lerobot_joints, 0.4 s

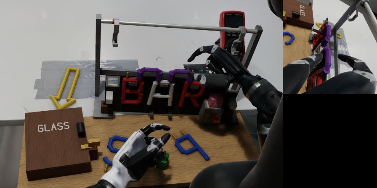R joints -32 -6 -1 -19 -41 18 36, 484 -54 203, 34 84 -43, 85 -9 51, 26, tips -5 88 168, -6 138 177, -16 96 119, -34 97 119, -51 98 109. L joints -9 24 -35 -19 -52 -1 1, 316 27 175, -2 -77 64, 95 -21 -23, 15, tips -13 98 169, -14 141 176, 1 103 122, 22 107 121, 38 110 118. Camera -115 202 719, 70 -17 -70, -14 -98 10
{"right_j1.pos": -31.7, "right_j2.pos": -5.5, "right_j3.pos": -1.2, "right_j4.pos": -18.6, "right_j5.pos": -40.9, "right_j6.pos": 17.7, "right_j7.pos": 36.2, "right_grip.pos": 27, "right_thumb_x.pos": -5.5, "right_thumb_y.pos": 88.2, "right_thumb_z.pos": 168.5, "right_index_x.pos": -5.8, "right_index_y.pos": 138.4, "right_index_z.pos": 176.9, "right_middle_x.pos": -16.3, "right_middle_y.pos": 96.5, "right_middle_z.pos": 119.1, "right_ring_x.pos": -33.9, "right_ring_y.pos": 97.2, "right_ring_z.pos": 118.7, "right_little_x.pos": -50.7, "right_little_y.pos": 97.6, "right_little_z.pos": 108.6, "left_j1.pos": -8.7, "left_j2.pos": 23.7, "left_j3.pos": -34.7, "left_j4.pos": -19.2, "left_j5.pos": -51.6, "left_j6.pos": -0.7, "left_j7.pos": 0.6, "left_grip.pos": 16, "left_thumb_x.pos": -13.4, "left_thumb_y.pos": 97.9, "left_thumb_z.pos": 168.6, "left_index_x.pos": -14.3, "left_index_y.pos": 140.8, "left_index_z.pos": 175.6, "left_middle_x.pos": 1.1, "left_middle_y.pos": 103.3, "left_middle_z.pos": 121.7, "left_ring_x.pos": 21.8, "left_ring_y.pos": 106.7, "left_ring_z.pos": 120.8, "left_little_x.pos": 37.6, "left_little_y.pos": 109.6, "left_little_z.pos": 117.6}

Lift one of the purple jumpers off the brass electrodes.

{"right_j1.pos": -31.5, "right_j2.pos": -5.1, "right_j3.pos": -1.0, "right_j4.pos": -17.6, "right_j5.pos": -41.5, "right_j6.pos": 16.4, "right_j7.pos": 35.6, "right_grip.pos": 22, "right_thumb_x.pos": -5.5, "right_thumb_y.pos": 89.0, "right_thumb_z.pos": 168.2, "right_index_x.pos": -5.8, "right_index_y.pos": 138.2, "right_index_z.pos": 176.9, "right_middle_x.pos": -16.3, "right_middle_y.pos": 96.5, "right_middle_z.pos": 119.1, "right_ring_x.pos": -33.9, "right_ring_y.pos": 97.2, "right_ring_z.pos": 118.7, "right_little_x.pos": -50.7, "right_little_y.pos": 97.6, "right_little_z.pos": 108.6, "left_j1.pos": -8.7, "left_j2.pos": 23.7, "left_j3.pos": -34.7, "left_j4.pos": -19.2, "left_j5.pos": -51.6, "left_j6.pos": -0.7, "left_j7.pos": 0.6, "left_grip.pos": 22, "left_thumb_x.pos": -13.4, "left_thumb_y.pos": 98.0, "left_thumb_z.pos": 168.6, "left_index_x.pos": -14.3, "left_index_y.pos": 140.8, "left_index_z.pos": 175.6, "left_middle_x.pos": 1.1, "left_middle_y.pos": 103.3, "left_middle_z.pos": 121.7, "left_ring_x.pos": 21.8, "left_ring_y.pos": 106.7, "left_ring_z.pos": 120.8, "left_little_x.pos": 37.6, "left_little_y.pos": 109.6, "left_little_z.pos": 117.6}
